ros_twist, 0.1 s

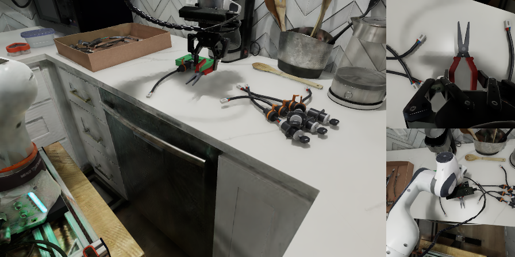R 592 -39 83, -21 -6 -98, -34 94 1, 62. Camera 37 -607 392, 54 61 -58, 75 -67 -2

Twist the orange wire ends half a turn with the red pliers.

twist: {linear: {x: 0.073, y: 0.094, z: 0.042}, angular: {x: 0.11, y: -0.32, z: -0.12}}
gripper: {position: 0.062}
